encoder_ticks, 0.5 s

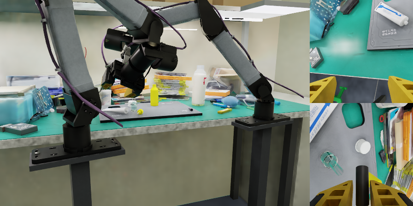R joints 56 129 118 -66 35 -18, 351 38 136, 58 -17 -79, 74 -28 61, 16. L joints -79 78 47 -68 -51 -71, 160 162 131, 75 25 -61, -3 -91 -41, 60. Camera -582 382 238, 89 -42 -19, -43 -90 -1
2687,3518,3390,1301,2451,1839,16,1153,2938,2581,1273,1464,1246,60

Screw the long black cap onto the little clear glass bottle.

2692,3532,3409,1257,2448,995,3,932,3030,2419,1523,1254,1158,56
